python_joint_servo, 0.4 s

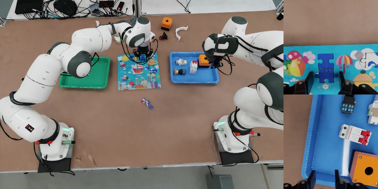R joints -36 -24 52 -157 30 137 -107, 370 -449 152, 0 0 -100, 99 14 0, 36. L joints -39 62 -12 -62 13 123 -51, 539 -18 17, -1 0 -100, -1 -100 0, 47. Camera -233 9 1076, 41 0 -91, -4 -100 -1
right.servo_j([-0.636, -0.421, 0.909, -2.742, 0.518, 2.398, -1.870])
right.gripper.move(0.036)
left.servo_j([-0.673, 1.082, -0.215, -1.090, 0.233, 2.139, -0.897])
left.gripper.move(0.047)

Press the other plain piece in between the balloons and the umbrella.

left.servo_j([-0.669, 1.067, -0.219, -1.099, 0.234, 2.132, -0.895])
